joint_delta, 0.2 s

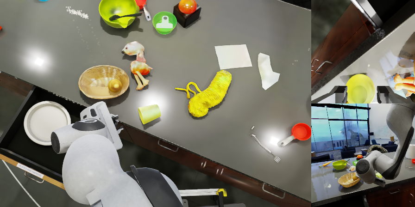R joints -24 1 55 -153 -65 130 24, 377 117 82, 35 -59 -73, 93 33 18, 36. Camera 146 -22 1004, 31 -2 -95, -8 -100 0

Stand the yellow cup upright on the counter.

R448466499461486526421502
